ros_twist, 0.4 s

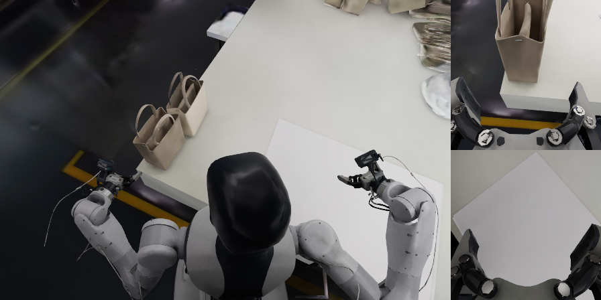R 252 -447 371, 76 29 -58, 39 -92 4, 126. L 353 440 264, 88 -38 -28, -39 -92 2, 126. Camera -144 36 1285, 48 -1 -88, -4 -100 -1

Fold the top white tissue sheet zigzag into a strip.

right_twist: {linear: {x: 0.044, y: 0.041, z: -0.036}, angular: {x: 0.15, y: 0.20, z: -0.13}}
right_gripper: {position: 0.071}
left_twist: {linear: {x: 0.000, y: 0.000, z: 0.000}, angular: {x: 0.00, y: 0.00, z: 0.00}}
left_gripper: {position: 0.126}
